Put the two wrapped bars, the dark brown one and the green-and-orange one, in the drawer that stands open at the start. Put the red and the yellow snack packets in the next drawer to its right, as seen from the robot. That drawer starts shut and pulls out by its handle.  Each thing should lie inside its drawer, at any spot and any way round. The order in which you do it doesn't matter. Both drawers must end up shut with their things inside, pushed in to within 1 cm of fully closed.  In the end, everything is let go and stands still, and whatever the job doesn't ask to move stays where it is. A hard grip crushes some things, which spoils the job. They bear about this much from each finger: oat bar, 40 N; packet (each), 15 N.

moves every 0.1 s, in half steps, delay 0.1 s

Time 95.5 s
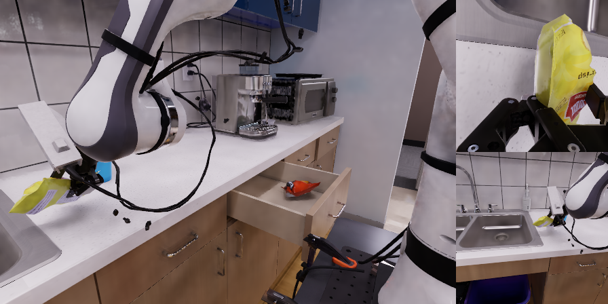C518 R413562371438577515435439545050e529442342

R505492497
R504494498
R501496499
hold
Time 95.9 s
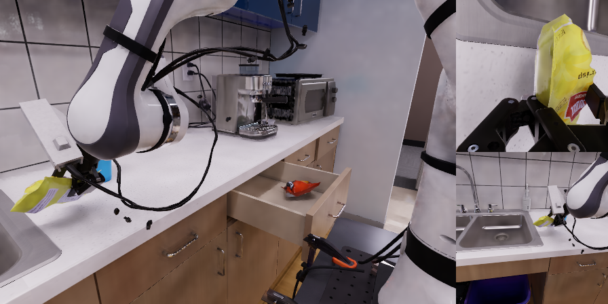C518 R414561371438577515435439546050e529441341

hold
hold
hold
hold
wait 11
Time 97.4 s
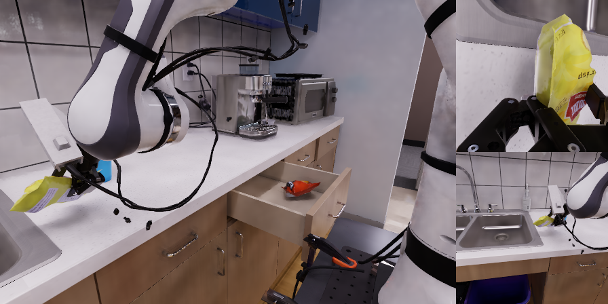C518 R414561371438577515436439546050e530441342

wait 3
R525498517497500495500
R552498535494502489500
R599498560486504477500
R641494579479502463500
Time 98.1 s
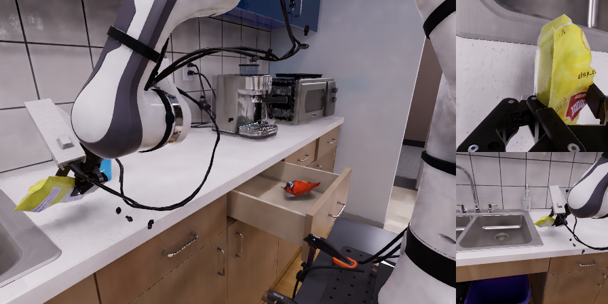C518 R418562374440579514435442550050e534440344

R669484593477502456500
R683478601479500455500
R686480600486500464500
R681488594491502474500
